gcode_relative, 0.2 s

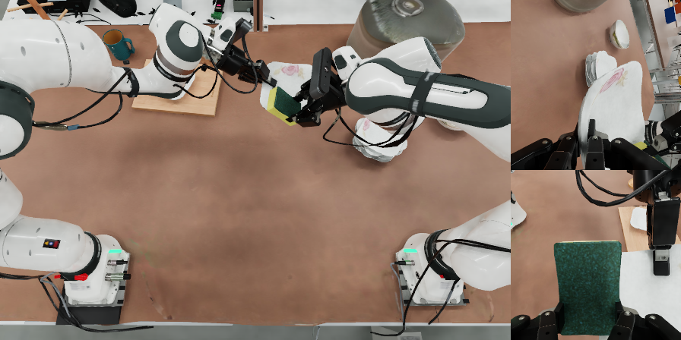R 354 -82 321, 11 69 -72, 99 -16 -1, 54. L 467 -32 290, -14 -82 -56, -36 -49 80, 10. Camera -92 7 1032, 36 1 -93, 0 -100 -1

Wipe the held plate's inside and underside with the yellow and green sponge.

T1 G91 G1 X15.4 Y-4.9 Z0.0 A0.0 B0.0 C0.0 S13.5
T2 G91 G1 X-0.1 Y0.2 Z-0.2 A-0.1 B0.7 C0.6 S0.2
